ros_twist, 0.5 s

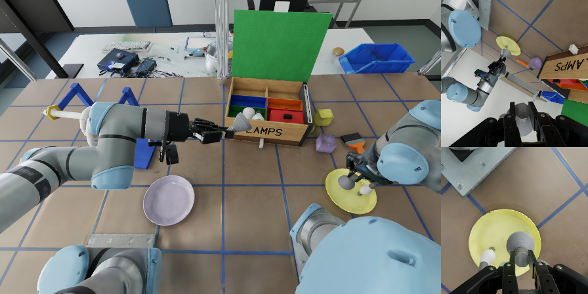R 290 -447 129, 0 1 -100, 65 76 1, 22. L 329 -10 326, 13 -93 -35, 83 29 -47, 23. Camera 1 -5 750, 55 3 -83, 1 -100 -2

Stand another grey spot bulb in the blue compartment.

right_twist: {linear: {x: 0.240, y: 0.040, z: 0.125}, angular: {x: 0.00, y: -0.01, z: 0.45}}
right_gripper: {position: 0.000}
left_twist: {linear: {x: 0.000, y: 0.000, z: 0.000}, angular: {x: 0.00, y: 0.00, z: 0.00}}
left_gripper: {position: 0.000}
